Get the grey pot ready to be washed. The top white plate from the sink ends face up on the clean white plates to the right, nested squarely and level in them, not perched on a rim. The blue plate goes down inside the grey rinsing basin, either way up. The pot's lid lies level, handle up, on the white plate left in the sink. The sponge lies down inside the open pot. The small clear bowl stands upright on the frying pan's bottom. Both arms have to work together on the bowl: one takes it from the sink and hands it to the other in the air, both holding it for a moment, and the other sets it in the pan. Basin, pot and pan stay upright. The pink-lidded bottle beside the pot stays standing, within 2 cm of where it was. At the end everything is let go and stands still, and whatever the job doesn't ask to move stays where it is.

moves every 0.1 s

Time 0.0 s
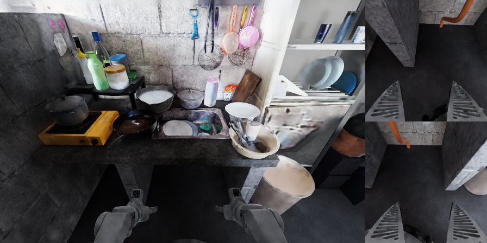C535 R556716344499587549600500502119e549609226 L446717343500587549600500501117e434609225 E500536

R508484497503498500500 L502487498501503501500 B500500498 E501501
R516468494505496500500 L504476495502507502500
R527454486506494500500 L505462490504511504500
R532445483508492500500 L505453486504514506500
R533442482508492499500 L506449485504515507500
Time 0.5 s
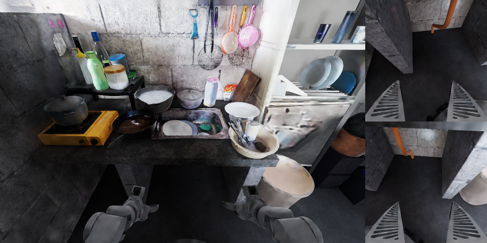C535 R567695342493581559599500511119e560607213 L450699340504584554599506484117e427606219 E500536

R531442483508491499500 L505449485505515507500
R528441486509491499500 L505448488505515506500
R527440489509491499500 L506448490505516506500
R524438492509491500500 L506447496506518507500
R523437495509491500500 L507448498506519508500
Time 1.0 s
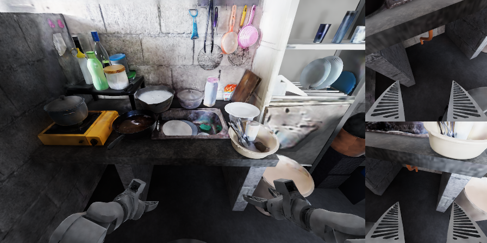C535 R582663338484570570597497525119e577599198 L454672337512579560589519458117e410597215 E500536

R521437497510491500500 L507448504506519509500
R519437500510490500500 L507447508506520508500
R518437502509490500500 L506446515508521508500
R518436504509491499500 L508447517508522509500
R518435505510491499500 L511447519508522509500
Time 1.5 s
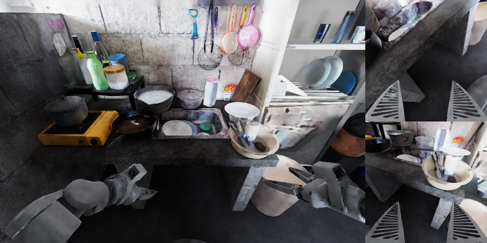C535 R593629339473558577592491539119e588593195 L458646342523575563565536433117e390582225 E500536

R518435505510491500500 L510446522508522509500
R519438506510491500500 L509451519507520507500
R519439507510492500500 L508456517507518507500
R514453505507494500500 L507470511505513505500
R509467504505496500500 L504480509503509503500
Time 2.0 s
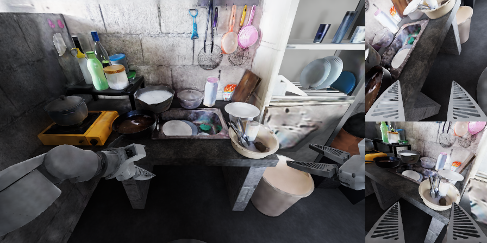C535 R602602341462546580586485549119e598590201 L462625350533571562539549422117e380567235 E500536

R504483503503498500500 L502490504501505502500
R501493502 L500496502
R499497500
R499497500
R499497500
R500498500
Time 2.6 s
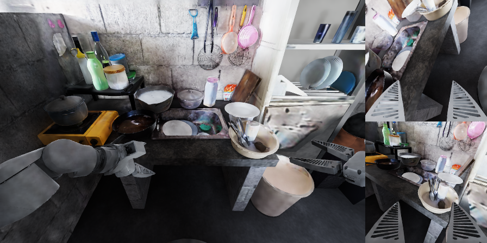C535 R602600341462545581586485549119e599590202 L462624351534571561536550422117e379565237 E500536

B505499501
B510499500
B515498500
B519498500
B521498500
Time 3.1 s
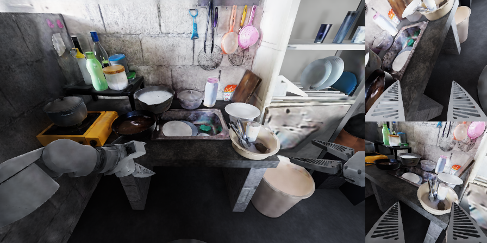C535 R602599342462545581586484549119e599590203 L462624352534571561536550422117e379565237 E500536

B522497500
B522497501
B522497501
B522496500
B522496500
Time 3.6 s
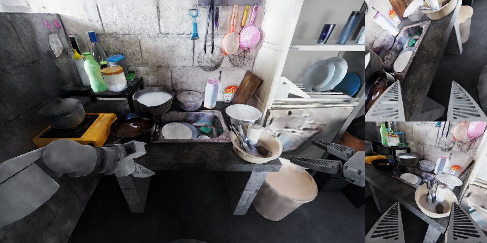C536 R607600345461545581585484550119e604591206 L467624354534571561536550422117e384565239 E500536

B522496500
B523496500
B523497500
B523497500
B523497500
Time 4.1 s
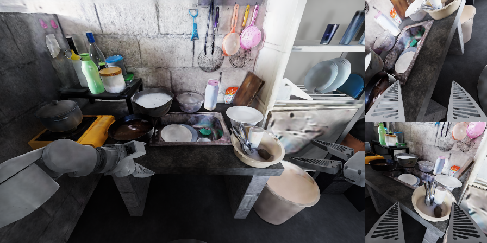C537 R605600342461545581585484550119e602591203 L464625352534571561536550422117e382566237 E500536

B522497500
B522496500
B522496501
B522496500
B522496500
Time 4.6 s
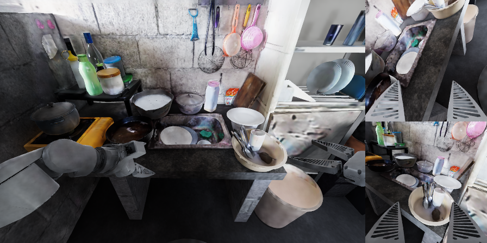C535 R607597349462545581586484549119e603588210 L466621359534571561536550421117e383562245 E500536

B522497500
B522497500
B522497501
B522497501
B523496500
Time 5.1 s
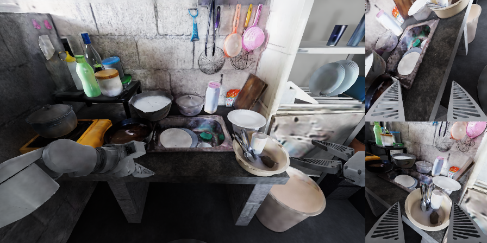C536 R608599342462545581586484549119e605590203 L468624352534571561536550421117e385565238 E500536

B523496500
B523496500
B522496500
B522497501
B522497501
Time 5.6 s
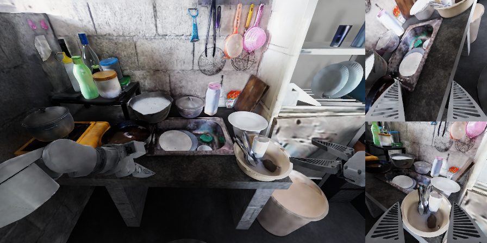C536 R607599345462545581586484549119e603590207 L466623356534571561536550421117e384564241 E500536

B522497500
B522497500
B522496500
B522496500
B522496500
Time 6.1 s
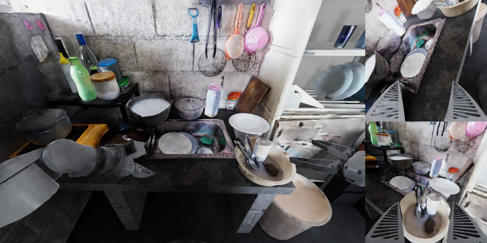C536 R610595345461545581585484550119e608586206 L470619354534571562537550422117e388560239 E500536

B523496500
B523497501
B523497501
B522497500
B522496500
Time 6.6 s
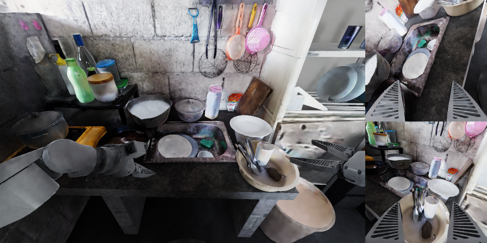C535 R604594345461545581585484550119e602585206 L464618354534571561537550422117e382559239 E500536

B522496500
B522496500
B522496501
B522497501
B522497500
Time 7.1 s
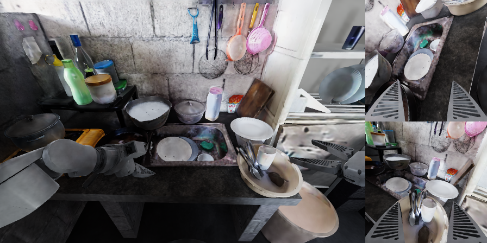C536 R605597340463545582587484547119e598588202 L465622354536571560534550421117e379563241 E500536

B522497500
B523497500
B523496500
B523496500
B523496501
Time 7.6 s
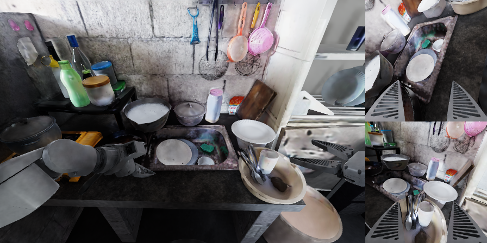C535 R606598340461545581586484549119e602589201 L465622350534571561536550421117e383563235 E500536

B522496501
B522497500
B522497500
B522497500
B522496500
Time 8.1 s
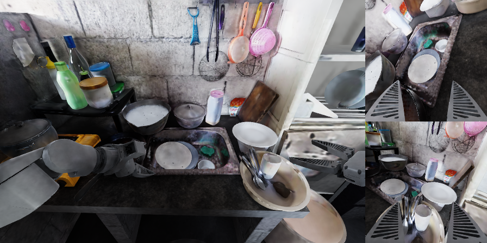C535 R607596341462545581586484549119e603587202 L466620351534571561536550421117e383561237 E500536

B522496500
B522496500
B522496501
B522497501
B523497500
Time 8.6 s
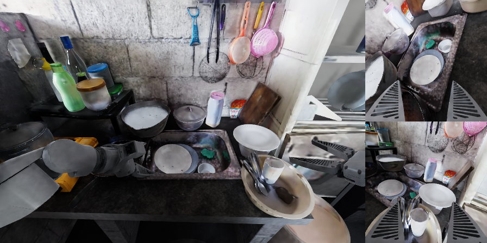C536 R608600343462545581586484549119e604591204 L467624353535571561536550421117e384565239 E500536

B523497500
B523497500
B522496500
B522496500
B522496500
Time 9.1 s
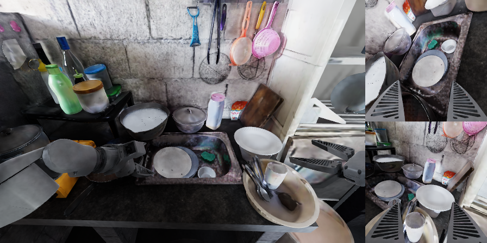C536 R603597340461545581586484549119e600588201 L463622349534571561536550421117e380563235 E500536

B522496501
B522497501
B522497500
B522497500
B522497500
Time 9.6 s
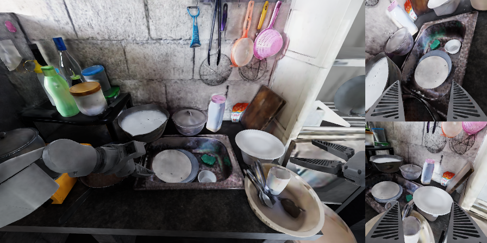C536 R605598345461545581586484549119e602589206 L465622354534571561536550421117e382563240 E500536

B523496500
B523496500
B523496500
B523496501
B522496501
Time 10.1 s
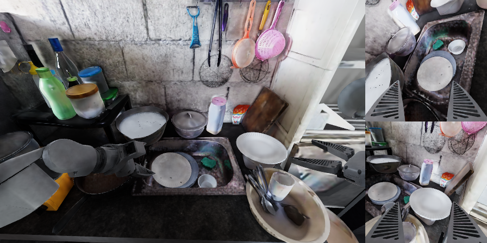C535 R604596348461545581585484550119e602587209 L464620357534571562537550422117e382561242 E500536

B522497500
B522497500
B522497500
B522497500
B517497500
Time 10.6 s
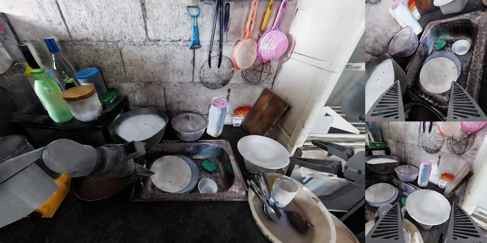C536 R602598345462545581586484549119e598589206 L462622356535571561536550421117e379563242 E500536

B512497500
B508497500
B505498500
hold
hold
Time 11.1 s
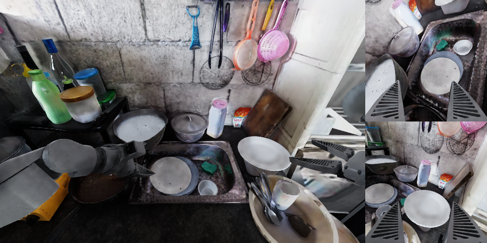C536 R604599343462545581586484549119e600590205 L463623354534571561536550421117e380563240 E500536

hold
hold
L501507498499506505460
L501514497498511511460
L499518498497517517460
L498518501498520521468
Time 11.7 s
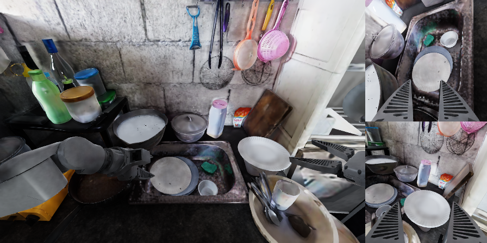C536 R604599343462545581586484549119e600590205 L466633349533581549512548413058e379556250 E500536

L495515506499521523477
L495508512500521522494e508494545
L497505516501522521500e512508542
L504508513500522520500
L505515510499522520500
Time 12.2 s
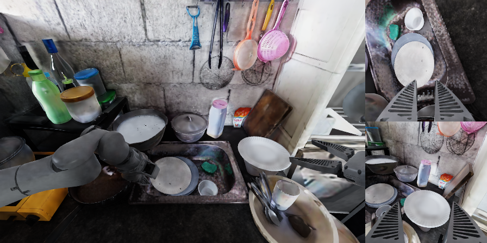C535 R604599343462545581586484549119e600590205 L464646347514593533460536416043e383555272 E500536

L507520509498522519500
L507536513498516513500e522501541
L504539527502509508500
L503535521502504504500
L505528511
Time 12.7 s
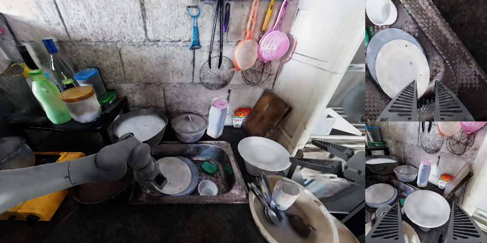C535 R604599343462545581586484549119e600590205 L465665352503596528438524425043e393560286 E500536

L503514505e505500506
L502505500e501496504
L501496506
L502498503
L501499501
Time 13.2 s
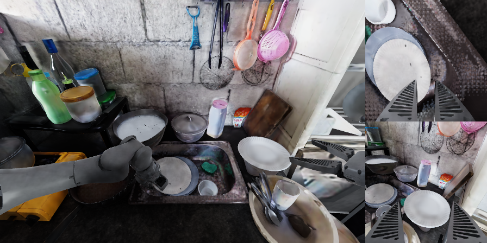C535 R604599343462545581586484549119e600590205 L466668353503596529438524426043e394560288 E500536

L501500500
hold
hold
L501511503
L502523506
L501527506
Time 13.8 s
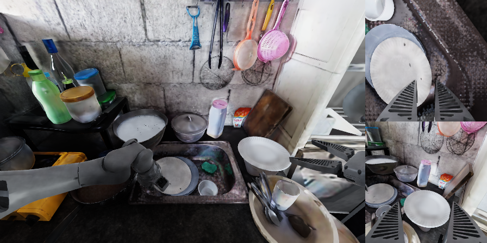C535 R604599343462545581586484549119e600590205 L466673354503596529438525425043e395562289 E500536

L502524505
L501514503e505500505
L501505500e501496504
L499496505
L499498503
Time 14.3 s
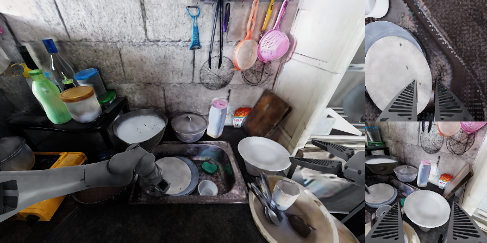C535 R604599343462545581586484549119e600590205 L467678355503596529438524426043e398563290 E500536

hold
hold
L499499501500500499460
L499500501500500499460
L499499501501500500475
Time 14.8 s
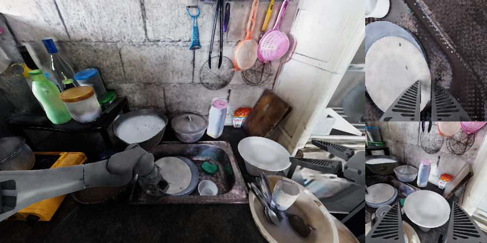C535 R604599343462545581586484549119e600590205 L467678355504596529438525426025e397563290 E500536

L500500500501500500476
L500500500500500500476
L499490500
L498479500
L499467502501500500490
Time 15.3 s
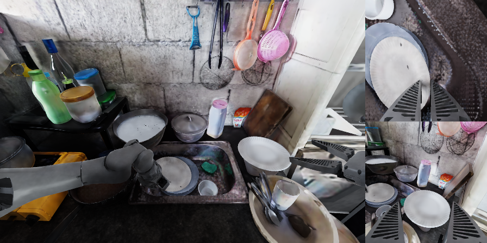C535 R604599343462545581586484549119e600590205 L467673356504596529438525426020e395560289 E500536

L500460502502500499479
L504452502503502494482e481469492
L506448501504505490485e474462483
L508441504506509486487
L510441501506512483490
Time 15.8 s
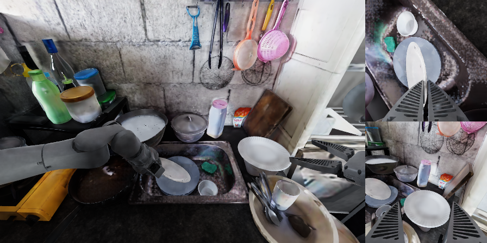C535 R604599343462545581586484549119e600590205 L472647357524591534438541433007e385545282 E500536

L511445497505518485493
L512448496505522487495
L513452497506525488495
L514456497506527489495
L525457496506526489495
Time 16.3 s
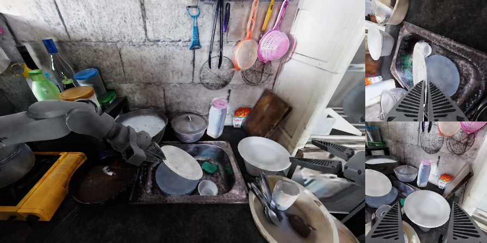C535 R604599343462545581586484549119e600590205 L480623355556579524428561466006e380533273 E500536

L536456496507525487495
L552465497507516485495e508518516
L562476499506506486495e507525511
L568494491502499486495
L570495493503496485495
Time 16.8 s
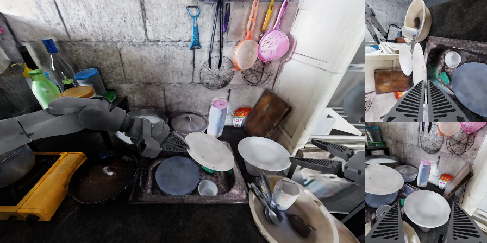C535 R604599343462545581586484549119e600590205 L507609355577560523442580485006e384541280 E500536

L569496497503495486495
L570497498502495487495
L570501501501496488495
L570505504501497489495
L567513510500498492495e543548525
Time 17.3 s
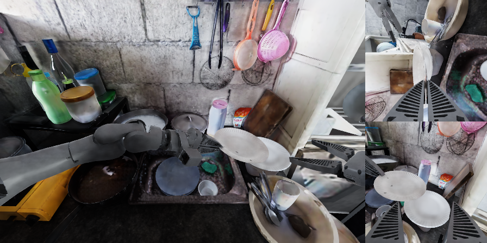C535 R604599343462545581586484549119e600590205 L540611358585543531460590485006e395559289 E500536

L566517514499500494495e550543525
L562520514497500495495
L560519513498501496495
L545511512499500497495
L532504508
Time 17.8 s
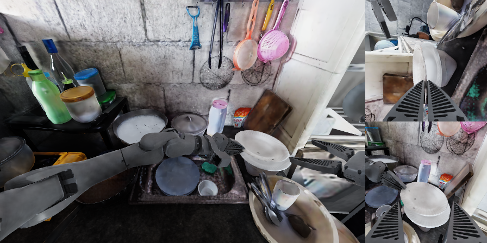C535 R604599343462545581586484549119e600590205 L566621365587539530465592481006e416572299 E500536

L516500504
L506498502
L501497501
L500498501
L500498501
L500498501
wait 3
L502506499
L503514497501499500495
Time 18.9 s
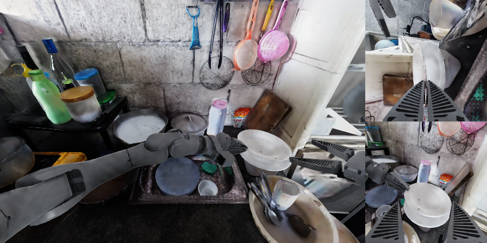C535 R604599343462545581586484549119e600590205 L569622367587538531466592482006e420573301 E500536

L504518494
L504518494
L503511497
L502506497
L501502497
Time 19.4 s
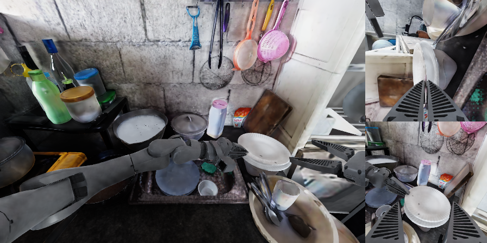C535 R604599343462545581586484549119e600590205 L570627366587538532466592482006e421575300 E500536

L500502497
L500502497
L500502498
L500501498
hold
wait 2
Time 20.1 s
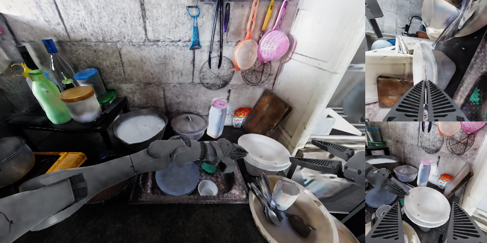C535 R604599343462545581586484549119e600590205 L570627365587538532466592482006e421576300 E500536

R500500500500500500460 L500500500500499500514
R500500500500500500460 L500500500500499500511
R500500500500500500460 L500500500500500500509
R500500500500500500460
R500500500500500500467
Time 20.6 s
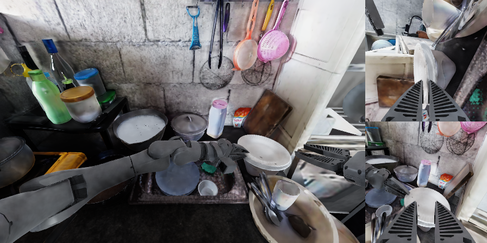C535 R604599343462545581586484549038e600590205 L570627365587538532466592482013e421576299 E500536

R500500500500500500491
hold
hold
hold
L493497498
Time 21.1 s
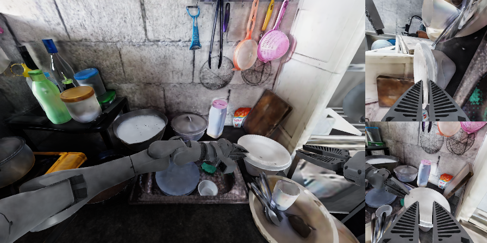C535 R604599344462545581586484549032e600590205 L570627365587538532466592482013e420576299 E500536

L487495495
L477495490499499499500
L470498486499498498500
L466497490497489492500
L465493494494481486500
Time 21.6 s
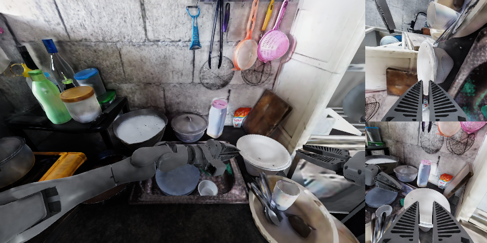C535 R604599344462545581586484549032e600590205 L557622363586531541476595478013e410578290 E500536

Re504495496 L468495492492478484500
Re504495495 L470496493491477483500
R486503503501493497500 L472495493491477482500
R474505508503486494500 L472495493492477482500
R461507512505479491500 L472495494491477482500
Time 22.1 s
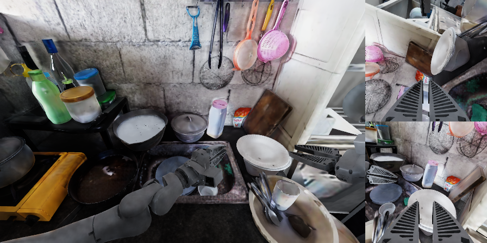C535 R596601345454545576578479560032e604588207 L542616363570513571518592466013e406590267 E500536

R453508515506476489500 L472495494490477481500
R451508517507474488500 L470497495490478480500
R451508517507474488500e532483534 L468499495489479480500
R455508516507474488500e534478538 L465502497487480480500
R457511514506473488500 L463503497487481479500e520516452
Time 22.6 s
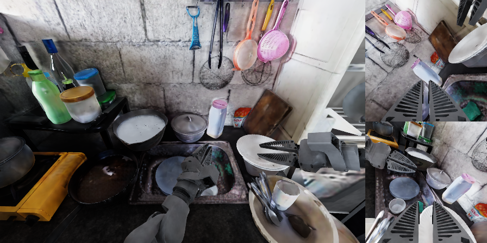C535 R570609352432550554538461584032e615582223 L524613364542507591561572467013e414601247 E500536

R462512513506474488500 L460506498486482478500e517511452
R466511513508474488500 L460510497485484477500
R469512512508474488500e520472554 L458510498485485477500
R472511512509474488500e515474557 L457510498485486477500
R477509513509475488500 L457510499485486477500
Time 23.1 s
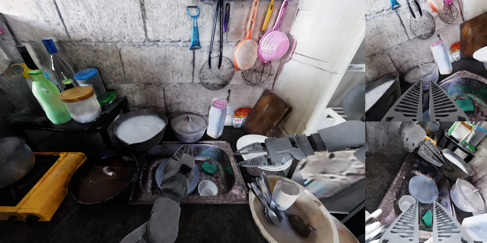C535 R551624352425562523487452587032e622575249 L501617365520519596591534475013e421604227 E500536

R478507516510475489500 L457510499486485477500
R474504519510475491500 L456511499485485477500
R470506517510474492500e472507562 L456511500485485477500
R470510514509474492500e477493559 L459510500486486478500
R476511515509475491500 L462509500486487478500
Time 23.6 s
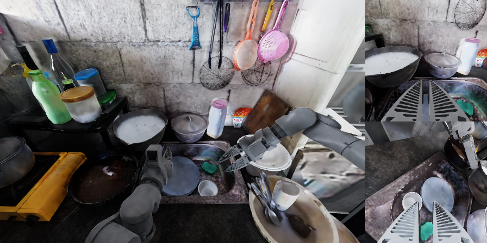C535 R539637353434575496440451564032e610578277 L477622367506538592600492497013e433605215 E500536

R481513515509475491500 L473506499490491484500
R482517511509474491500 L483503499494494489500
R488521509509474491500 L493501500497497494500
R491526505507474491500
R497533501506474491500 L502498500
